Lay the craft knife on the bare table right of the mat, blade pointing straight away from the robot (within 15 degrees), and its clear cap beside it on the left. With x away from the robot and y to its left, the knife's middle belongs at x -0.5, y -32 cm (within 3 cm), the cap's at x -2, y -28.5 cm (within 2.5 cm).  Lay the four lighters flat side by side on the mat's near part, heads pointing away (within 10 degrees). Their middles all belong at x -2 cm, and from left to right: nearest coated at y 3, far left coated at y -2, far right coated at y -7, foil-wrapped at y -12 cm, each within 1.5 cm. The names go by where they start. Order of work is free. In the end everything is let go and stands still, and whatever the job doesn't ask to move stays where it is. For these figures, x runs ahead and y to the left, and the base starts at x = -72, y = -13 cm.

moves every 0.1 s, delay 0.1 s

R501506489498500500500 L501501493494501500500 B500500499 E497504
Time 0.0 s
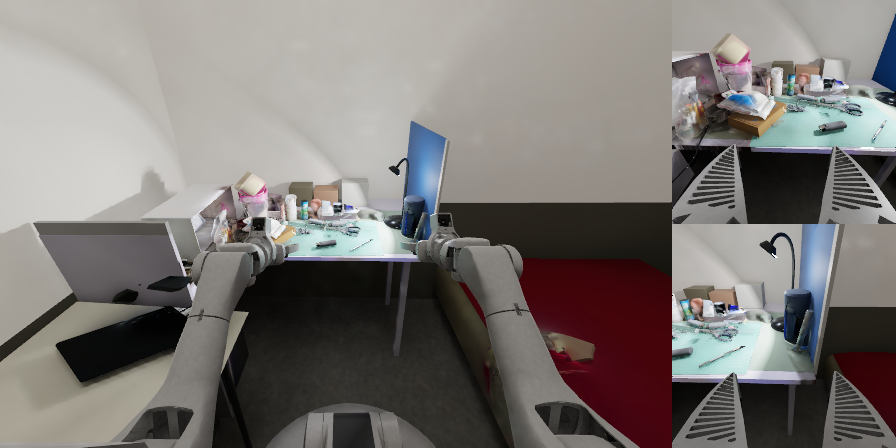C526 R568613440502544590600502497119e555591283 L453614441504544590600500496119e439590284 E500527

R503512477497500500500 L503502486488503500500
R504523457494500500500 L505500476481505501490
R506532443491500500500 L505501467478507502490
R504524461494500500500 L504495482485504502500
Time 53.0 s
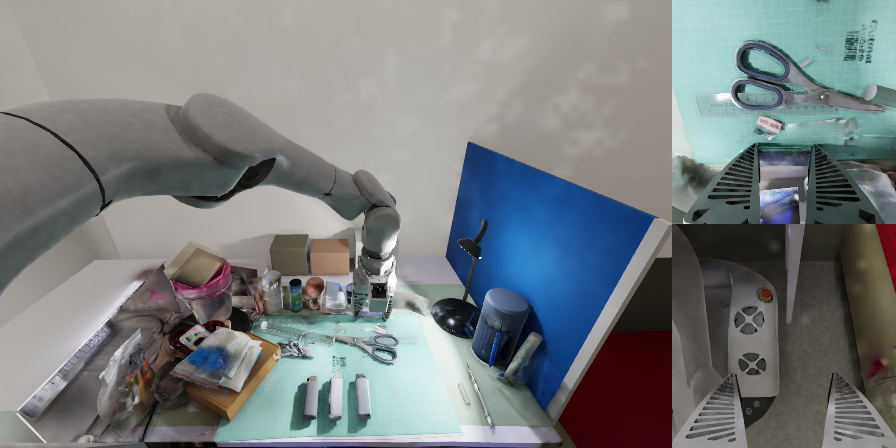C527 R583690286500594534600501497119e563574187 L521639389498598520400497504068e474504323 E500527

L505491495
L511482491
L514476478501489499490
L513474466501478499490
L506482459501467500490
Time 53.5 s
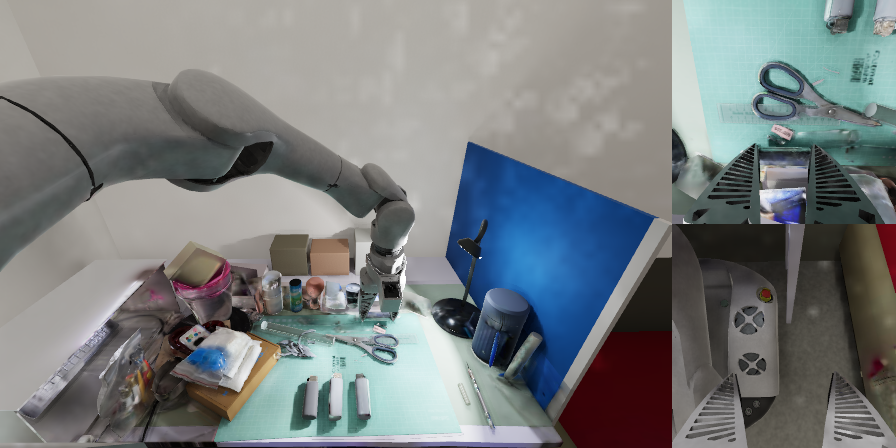C527 R583690286500594534600501497119e563574187 L525633381496598520400497494068e473499322 E500527

L499492458501459501490
L495499454500455501490e507498497
L496500452500454501490e509506499
L494502449500453501490
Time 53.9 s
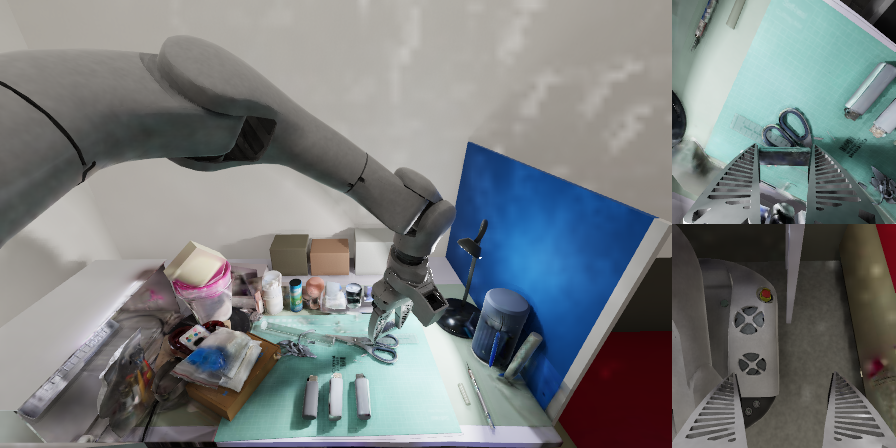C527 R583690286500594534600501497119e563574187 L526628364487598516418498443068e475494320 E500527

L494503446500453501490
L494504448500454501490
L493505450500456501490
L493511460499465502504
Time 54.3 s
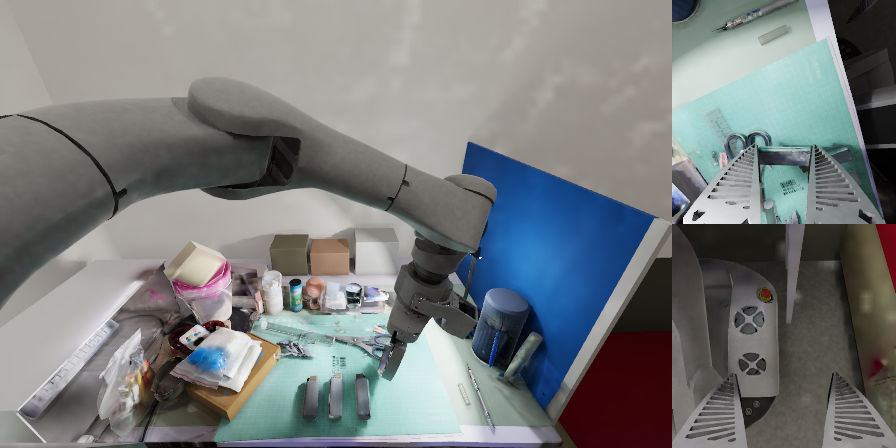C527 R583690286500594534600501497119e563574187 L525629344481598505466498406068e479499320 E500527

L497511470501470501500e528491483
L497515481502478501490e524496485
L498520490502485501490e520502488
L502516498502493500490e516502490
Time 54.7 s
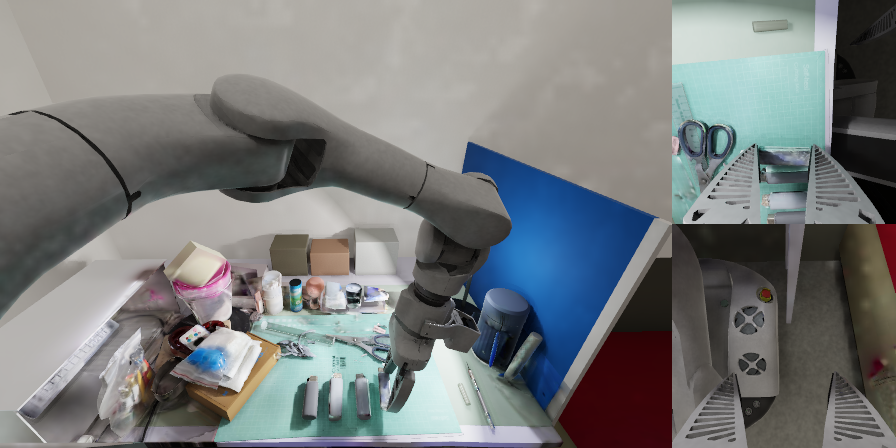C527 R583690286500594534600501497119e563574187 L523635333480598498494497400068e485499317 E500527

L504508502501499500504
L502504501
L501504501500500500490
L500503501e505496495
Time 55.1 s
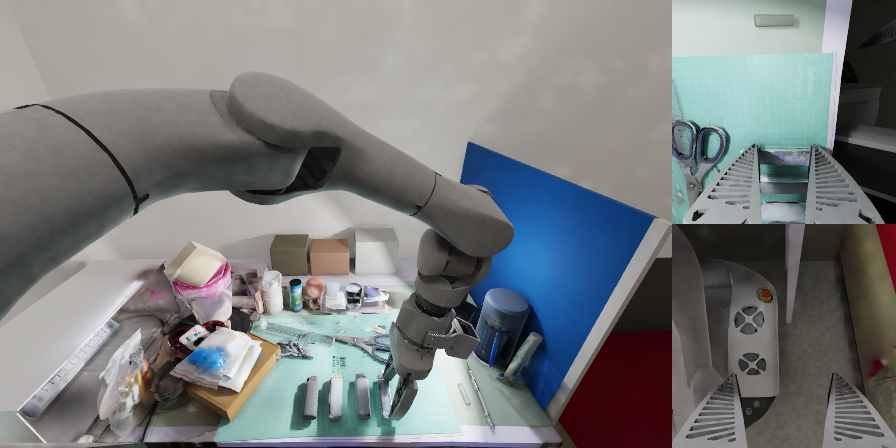C527 R583690286500594534600501497119e563574187 L524638333480598498498498400068e489499314 E500527

L500502501500499500504e505495495
hold
L501500500500500500490
hold
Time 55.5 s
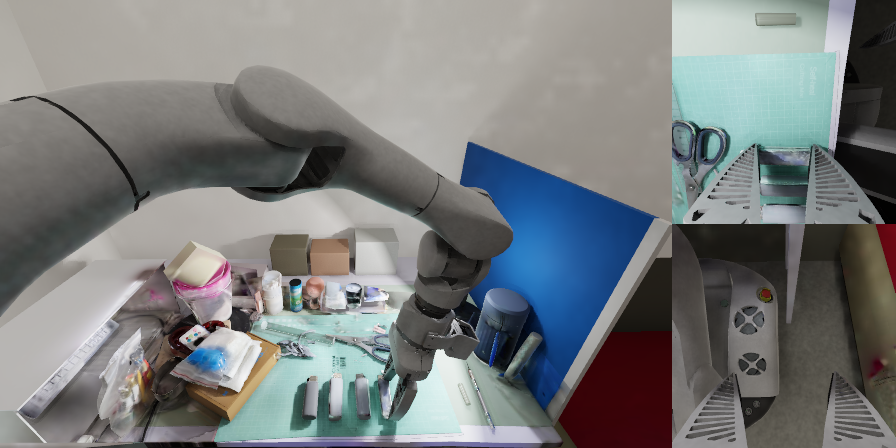C527 R583690286500594534600501497119e563574187 L524639333479598498498498400068e491499313 E500527

L500500500500500500504
hold
L500500500500500500514
L500500500500500500512
